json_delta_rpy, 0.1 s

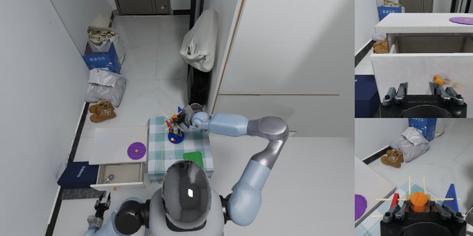R 593 18 277, 54 45 -71, 64 -77 -1, 32. L 203 532 -68, 90 -2 -43, -2 -100 0, 46. Camera -81 20 1327, 54 -1 -84, -5 -100 -2

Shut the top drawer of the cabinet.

{"right": {"grip": 0.00}, "left": {"position": {"x": 12.8, "y": 0.8, "z": 1.8}, "rotation": {"roll": 0.0, "pitch": -0.2, "yaw": 0.0}}}
